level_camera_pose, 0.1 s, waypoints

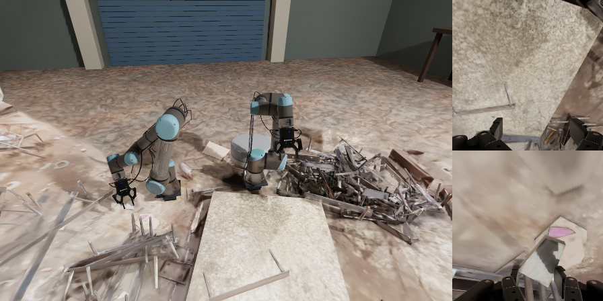R -593 1082 1107, 30 83 -47, 85 0 53, 50. L 324 720 1069, 8 88 -48, 99 -1 15, 88. Camera 1206, 0 53 85, 100 0 0
R352771527530583453585500553050 L581680517508588452599499515088

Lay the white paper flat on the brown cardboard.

R376783521539583459572500569010
